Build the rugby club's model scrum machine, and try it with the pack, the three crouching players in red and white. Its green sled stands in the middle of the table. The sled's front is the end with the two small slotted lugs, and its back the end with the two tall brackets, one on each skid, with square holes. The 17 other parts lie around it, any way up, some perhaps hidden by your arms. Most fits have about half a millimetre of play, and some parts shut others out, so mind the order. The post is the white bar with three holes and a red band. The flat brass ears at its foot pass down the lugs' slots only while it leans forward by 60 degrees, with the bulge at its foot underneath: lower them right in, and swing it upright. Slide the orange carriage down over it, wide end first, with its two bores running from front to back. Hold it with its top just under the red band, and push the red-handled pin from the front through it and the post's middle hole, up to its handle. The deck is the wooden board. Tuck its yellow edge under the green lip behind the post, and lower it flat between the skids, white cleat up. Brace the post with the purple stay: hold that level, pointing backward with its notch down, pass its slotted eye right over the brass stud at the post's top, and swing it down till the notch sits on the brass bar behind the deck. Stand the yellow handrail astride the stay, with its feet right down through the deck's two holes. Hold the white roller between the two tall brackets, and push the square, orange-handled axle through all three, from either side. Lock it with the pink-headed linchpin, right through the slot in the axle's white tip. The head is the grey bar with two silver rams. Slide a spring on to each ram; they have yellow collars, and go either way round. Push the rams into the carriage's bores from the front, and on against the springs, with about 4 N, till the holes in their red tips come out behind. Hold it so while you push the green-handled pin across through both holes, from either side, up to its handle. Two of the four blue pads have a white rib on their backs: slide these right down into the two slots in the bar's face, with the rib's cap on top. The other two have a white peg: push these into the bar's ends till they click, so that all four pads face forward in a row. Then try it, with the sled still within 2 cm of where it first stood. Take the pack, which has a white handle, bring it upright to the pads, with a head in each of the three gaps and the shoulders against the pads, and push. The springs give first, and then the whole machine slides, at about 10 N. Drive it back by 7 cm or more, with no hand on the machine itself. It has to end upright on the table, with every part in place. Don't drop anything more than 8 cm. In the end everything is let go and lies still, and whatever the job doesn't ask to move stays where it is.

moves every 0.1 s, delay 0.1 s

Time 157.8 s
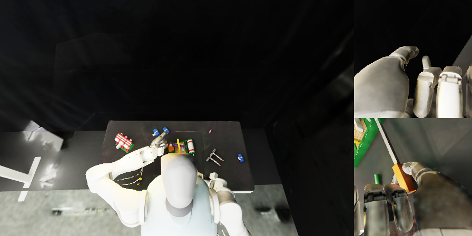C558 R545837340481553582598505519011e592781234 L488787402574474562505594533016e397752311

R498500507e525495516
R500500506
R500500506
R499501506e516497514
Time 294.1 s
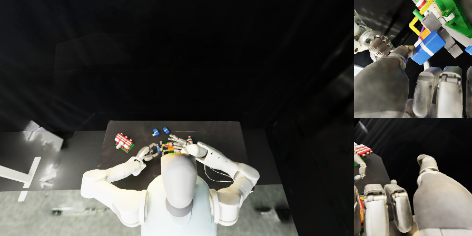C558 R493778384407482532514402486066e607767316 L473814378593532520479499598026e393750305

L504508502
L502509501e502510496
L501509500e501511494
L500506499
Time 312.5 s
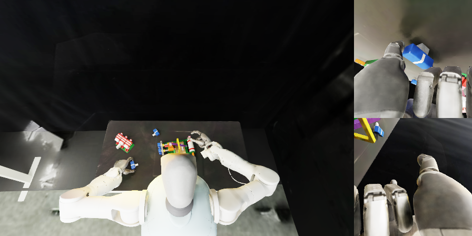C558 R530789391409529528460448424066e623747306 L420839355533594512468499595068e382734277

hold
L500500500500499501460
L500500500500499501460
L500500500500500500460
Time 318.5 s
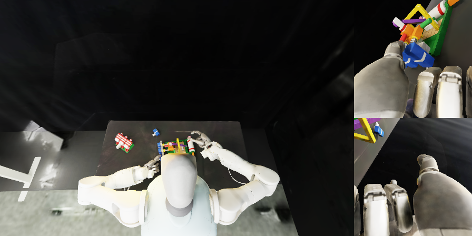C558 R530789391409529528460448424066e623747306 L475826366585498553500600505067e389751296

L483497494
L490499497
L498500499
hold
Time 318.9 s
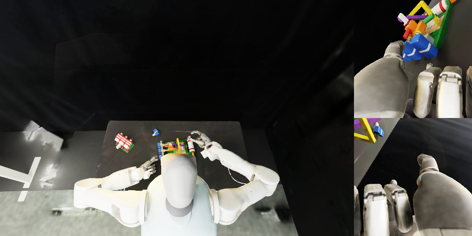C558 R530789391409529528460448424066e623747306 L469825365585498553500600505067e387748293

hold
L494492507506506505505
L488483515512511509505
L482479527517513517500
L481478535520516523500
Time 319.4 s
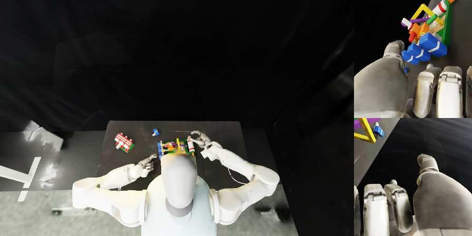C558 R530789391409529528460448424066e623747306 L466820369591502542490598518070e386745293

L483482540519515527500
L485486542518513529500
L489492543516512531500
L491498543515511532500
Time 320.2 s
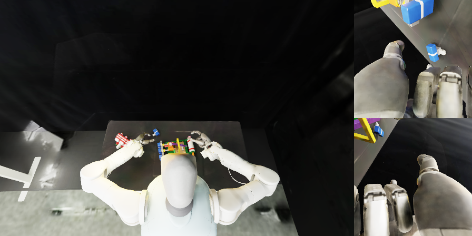C558 R530789391409529528460448424066e623747306 L456819405569569523438539568071e395742312

L507521536506509527500
L509520529503507522500
L508518523502506519500e536497530
L509515520502506516500e535496526
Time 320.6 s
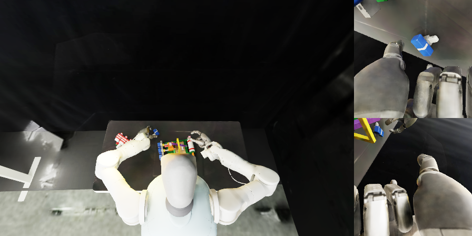C558 R530789391409529528460448424066e623747306 L458828420540589523438508578071e409742327

L507504515501505511500
L505498508500504507500
L501497504500501503500
hold
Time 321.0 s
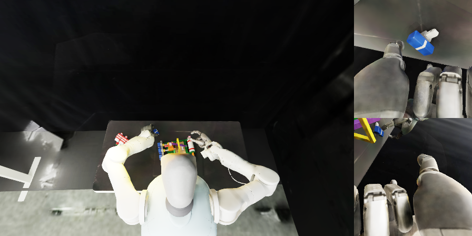C558 R530789391409529528460448424066e623747306 L460830425528593522442498581071e418741334

hold
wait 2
L502509501
L504519503
L505518502
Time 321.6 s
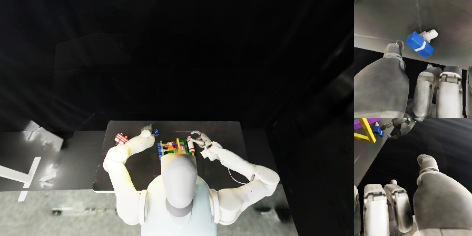C558 R530789391409529528460448424066e623747306 L460833426527594522442498581071e420742334

L504514501
L502511501
L502509500e510500505
L501505500e507497504
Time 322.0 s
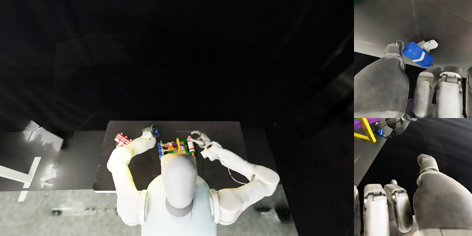C558 R530789391409529528460448424066e623747306 L461839426527594522442498581071e423746335

L502500501
hold
hold
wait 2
R495496494492498504460 L500500501501500500460
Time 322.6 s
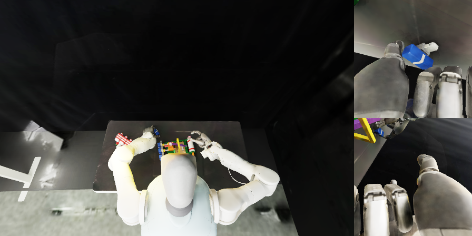C558 R530789391409529528460448424066e623747306 L461839426528594522442498581071e425746336

R489493488485496509460 L500500500501500500460
R483493483478494515460 L500500500500500500460
R479494478471493519476 L500500500500500500460
R476498476469494520500 L500486500500499499460
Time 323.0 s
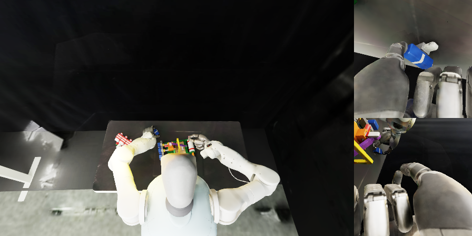C558 R524786385403518515476424440002e623747306 L461839426527594522442498581058e425745336

R475502475469496521500 L500471500e492473502
R475506475469498522500 L499468502495493488490e488475499
R475509476469499522500e492510508 L501472501491487476490
R474513476469501522500e491512508 L501481499489484470490
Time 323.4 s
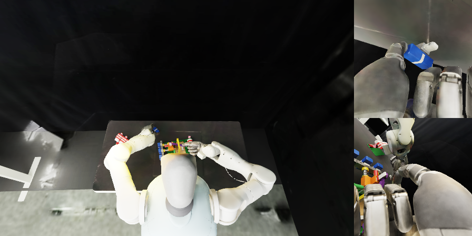C558 R514787375401490508509402482000e620752308 L462829426539590519436511576058e421739335

R474515477469503522500 L502489499488482467490
R474520476469505520500 L502495497487481465490
R474523477470507519500 L503498496486481465490
R474526479471510517500 L503501494486481465490e493515491
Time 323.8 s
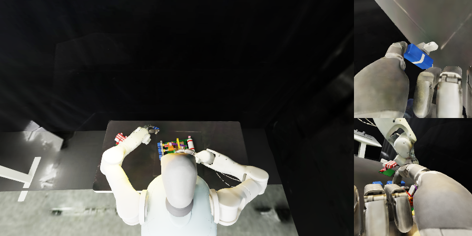C558 R503794366410465525541412525000e616760309 L464823426574564520436558551058e414743331

R474528479471511516500 L504503493487481464490e493516490
R474532481471513514500 L504504490487481464490
R473535482472514511500 L505506486486481463490
R473537485473515509500 L505506480487483468490
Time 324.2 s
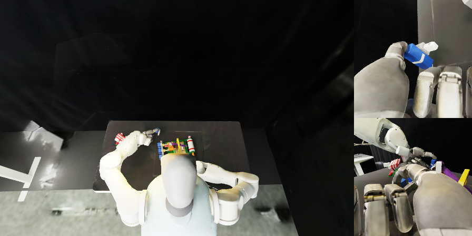C558 R492807359426464557566441548000e607774306 L466823422591522535470593520058e410751325

R474539488474516508500 L506507475489486473490
R477535493479513505500 L504505478494491484490
R480530498483511503500 L503504479497496493490
R486519507489507501500 L500501490499498497490
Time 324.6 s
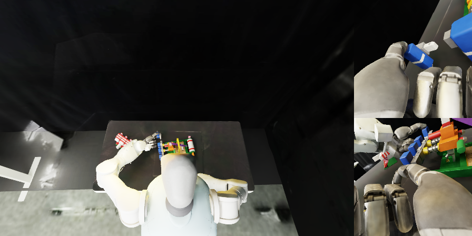C558 R482823355444482581581466548000e596787301 L469825413587498549500600504058e406757318

R491511510494503501500 L498501498
R496504507
hold
hold
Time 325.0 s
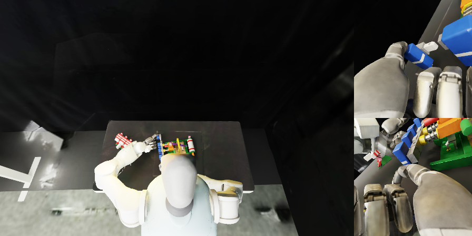C558 R479827358449488585584471546000e590790301 L469825411587497550501600504058e404757317

hold
R499501508
R497501516
R497499514
R498499509
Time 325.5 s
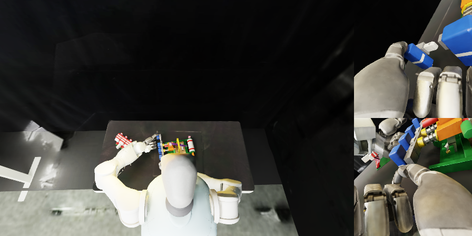C558 R478828362449488585584471546000e589790303 L469825411587497550501600504058e404757317

R499499505
hold
hold
hold
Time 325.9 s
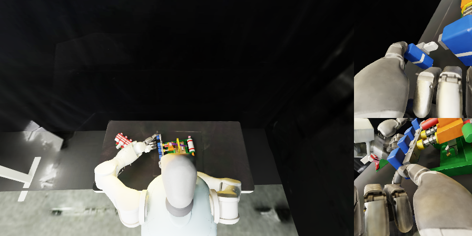C558 R478827364449488585584471547000e588790303 L469825411587497550501600504058e404757317

R500500501
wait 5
R500500502
R500500502
hold
hold
hold
hold
L502501496
L504501492500499499490
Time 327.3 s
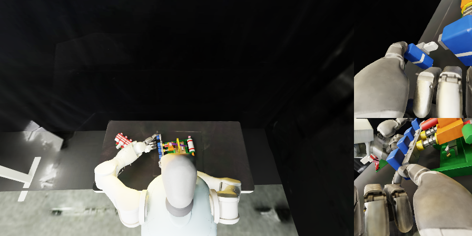C558 R478827365449488585584471547000e588790304 L469825411587497550501600504058e404757316

L503501490
L501501491
L500501495
L500501498
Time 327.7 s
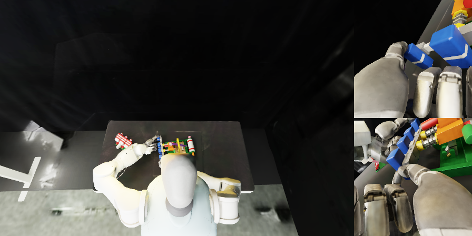C558 R478827365449488585584471547000e588790304 L470825408586496551502600504058e402757315

hold
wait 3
L501500496
L502500492
L502501490
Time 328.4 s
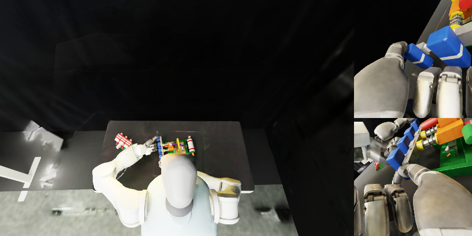C558 R478827365449488585584471547000e588790304 L470825406586496551502600504058e402757314

L501501490
L500500495
hold
hold
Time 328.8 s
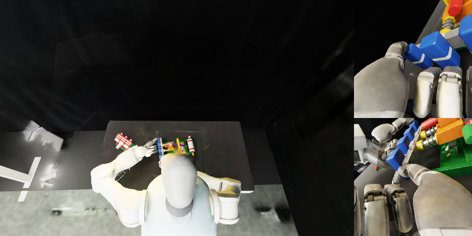C558 R478827365449488585584471547000e588790304 L471826404586496551502600504058e400756313

hold
R502501490 L500500499499500501515
R504501479 L500500500499500501515
R503502485 L493500497500500500514
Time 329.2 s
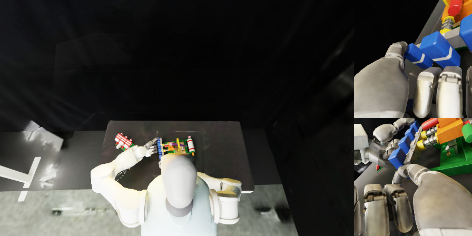C558 R478827362449488585584471546000e589790303 L470826403586497551502600503061e400756312

R501501497 L485499493
L482499493
L483498494
L490499496
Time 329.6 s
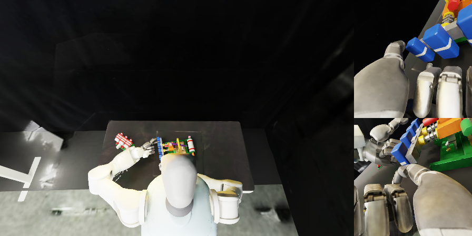C558 R478828360449488585584471547000e590790301 L465825401586496551502600504066e398755310

L497500499
hold
hold
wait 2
R507483502504499497500 L486493496503494500469
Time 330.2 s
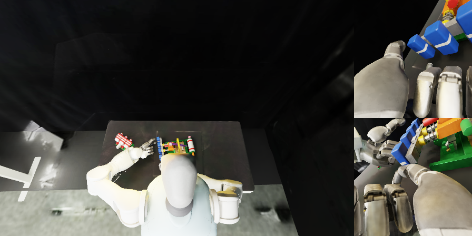C558 R478828360449488585584471547000e591789302 L463825400586497551502600503066e396753308

R515466504508497495500 L472486493506489501469
R525456509511493490500 L456478487505482502488
R532450512513489485500 L449471482504477501500
R536458516513488482500 L448472480501476501500
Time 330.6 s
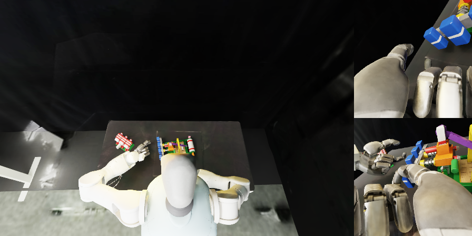C558 R486812362440484578575456549000e601781305 L450817396574494567499599510035e390748299

R535469517512488479500 L452475480499477501500
R537479521512487475500 L458481483498480501500
R539486525512487473500 L465487486497483501500
R538491528513488472500 L469492489498485501500
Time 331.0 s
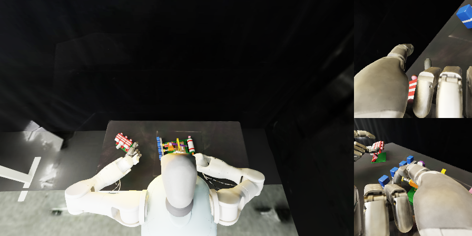C558 R501799370422495563544425550000e614763309 L431808389549496587495600507035e383739285

R537494531515488472500 L471495491498486500500
R533495530516490474500 L472499493497486500500
R529496529517492477500 L472502494498486500500
R526495529521494478500 L473506495498486500500
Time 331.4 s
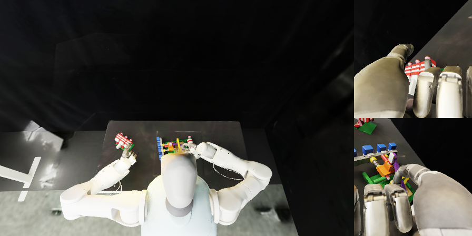C558 R516797382415516550502406533000e618750314 L418807385529500596494600502035e382736280

R525492530524495478500 L473510496498486499500
R520490526525498482500e501482505 L474514499499488499500
R516488522526500485500e501487502 L475517500499489499500
R509490515520500491500 L477520501499489499500
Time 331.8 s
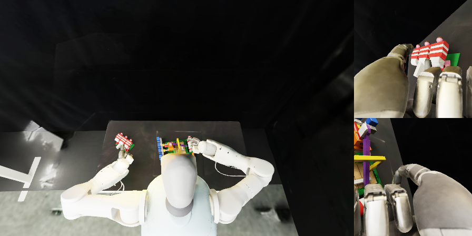C558 R525793393419523553471404497000e618743316 L406812384510502600495600499035e382737281

R504493508513501496500 L478522502500490498500
R502497503506501498500 L480524502500491498500
L480526502501492498500
L485522500501494498500
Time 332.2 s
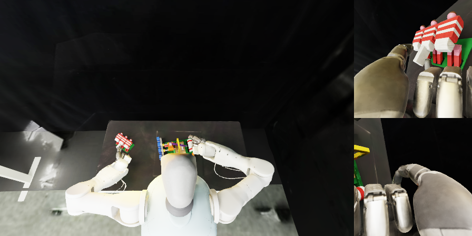C558 R527791396420519558465408482000e618742316 L396821385495502600497600498035e384741285

L490517496501496498500
L496508497
L499502499
hold
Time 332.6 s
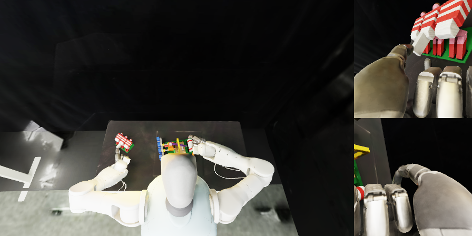C558 R527791396421519558465408482000e618742316 L392827384490501600500600499035e385744287

hold
L499500508
L499500515499499501500
L500500517
L498499517
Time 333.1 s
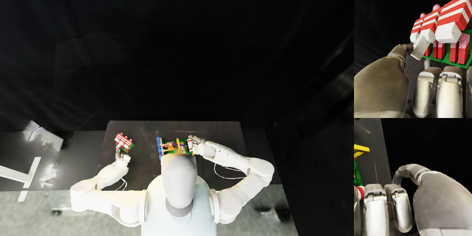C558 R527791396421519558464408482000e618742316 L392827388490501599499600498035e385745289

L499500513
L500500509
L500500508
L499500507
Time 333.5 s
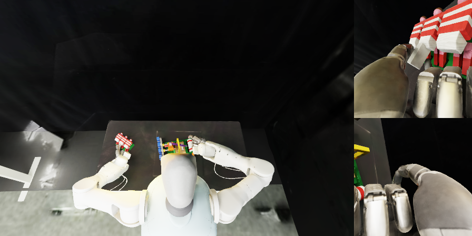C558 R527791396421519558464408482000e618742316 L392827393490501599499600498035e387747292

L500500504
hold
hold
hold
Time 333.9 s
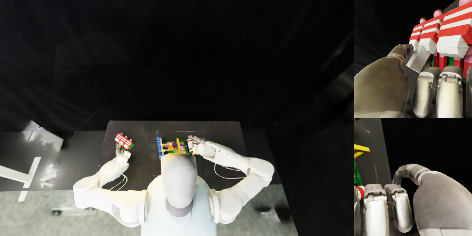C558 R527791396421519558464408482000e618742316 L392827395490501599499600498035e387748293

R508499500506496501500 L499500500500500500464
R515498500512493503500 L500500500500500500464
R524498500516490502500 L500500500500500500479
R529496500520487501500 L499500500500500500479
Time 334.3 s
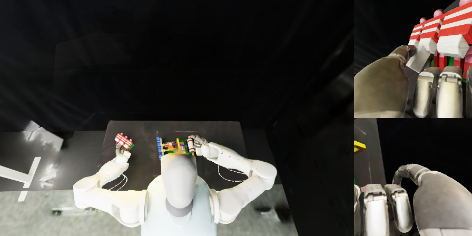C558 R531790396416510553469411467000e621742311 L392827395490501599499600498024e387747293

R534496501521485498500 L501488500500500500479
R535496500521484494500 L502475500
R538494501521483489500 L517472504502507498490
R540494501520481484500 L534475506502514496490
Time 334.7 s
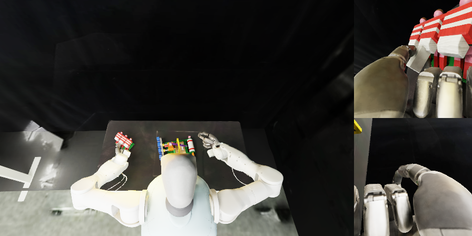C558 R546789396406503533475429434000e626740303 L394821395492502600500600498024e386745291

R543493501518482478500 L549483505503519494490
R542493501516483474500 L557489503503522494490
R542493501511486470500 L559494495503524495490
R541493501508489468500 L557495490504525496490
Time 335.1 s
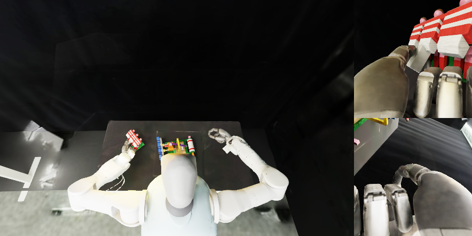C558 R565787396406533510476457413000e628735299 L416814396522498597508600501024e385742289

R541492501504492466500 L550503480502526500490
R539492501501495464500 L543509473502526503490
R533493501499497468500 L528520473500520507490
R526494501497500474500 L517528476499513510490
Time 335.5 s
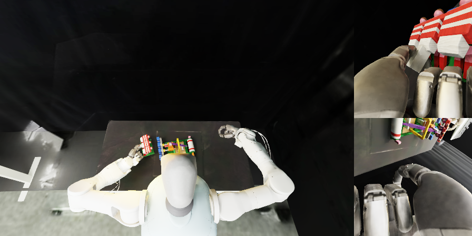C558 R582784396435576502469476408000e630731295 L437817387557496582506600501024e385742289

R518496501497501481500 L513522487499507506490
R511497501498501488500 L513513498500502502490
R505499500499500495500 L508505501
L503501500
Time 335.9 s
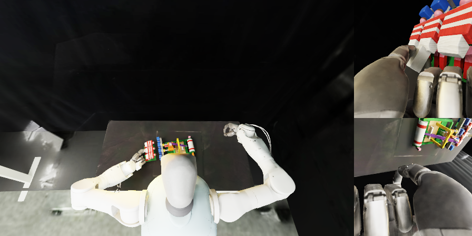C558 R589783396455589500462481410000e629729296 L442825382564501577498600500024e386745291

hold
hold
L502502501
L503503502
L505503502499500501490
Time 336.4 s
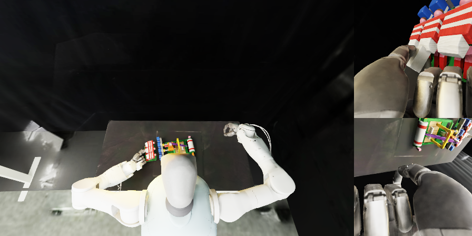C558 R589783396456590500462481409000e629729296 L443826382564501577498600500024e386745291

L506503502
L507501502
L507501502
L507500502
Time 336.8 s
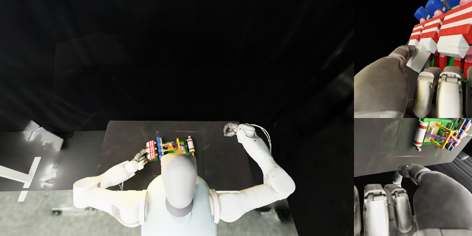C558 R589783396456590500462481409000e629729296 L446827383564503577497600499024e387747293

L508500501
L508500501
L508500502
L507500502
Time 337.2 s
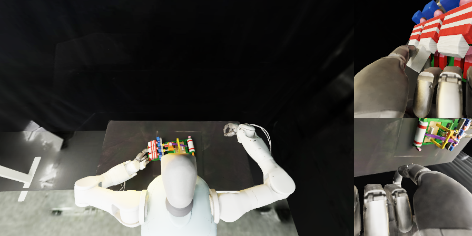C558 R589783396456590500462481409000e629729296 L449827384564503577497600499024e387748295

L507500501
L504500500
hold
hold
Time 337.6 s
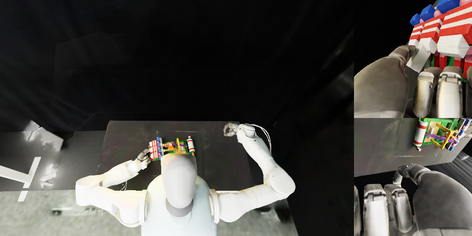C558 R589783396456590500462481409000e629729296 L451827384564503577497600499024e388748296

hold
L501500501
hold
L502500500
L503500501
L505500501
L506500501
L507500501
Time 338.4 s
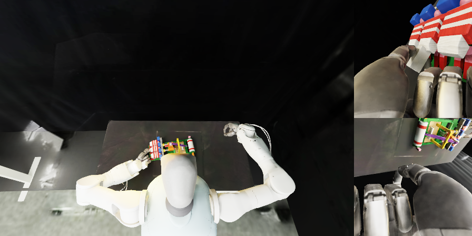C558 R589783396456590500462481409000e629729296 L452827384564503577497600499024e388749296

L508500500
L509500500
L509500501
L509500501
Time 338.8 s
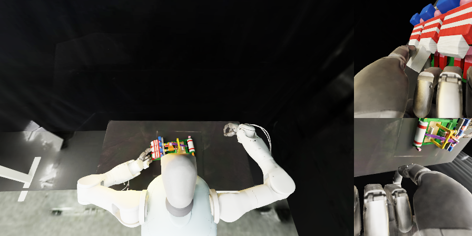C558 R589783396456590500462481409000e629729296 L454827385564503577496600499024e389750297

L508500501
L509500501
L510500500
L510500500
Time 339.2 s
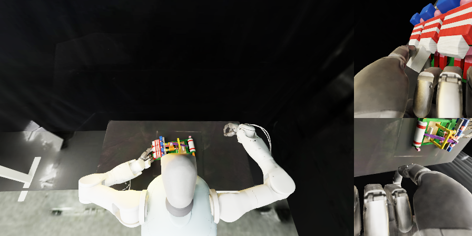C558 R589783396456590500462481409000e629729296 L457827385563503577496600500024e390751298

L510500500
L510500500
L510500500
L510500500
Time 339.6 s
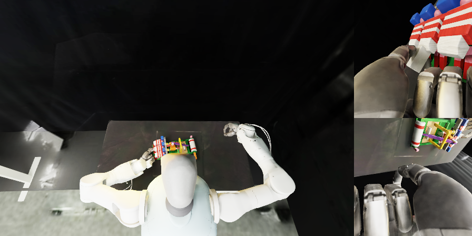C558 R589783396456590500462481409000e629729296 L459827386563503577496600500024e391752300

L510500500
L510500500
L510500500
L510500500
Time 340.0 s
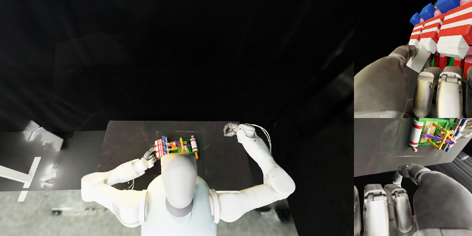C558 R589783396456590500462481409000e629729296 L462827386563503577496600500024e392753301

L511500501
L510499501
L510499500
L510500500
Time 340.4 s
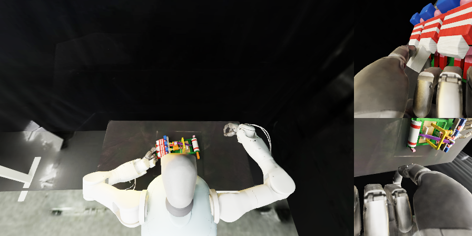C558 R589783396456590500462481409000e629729296 L465827387563503577496600499024e393754302

L510500500
L510500500
L510500501
L510499501
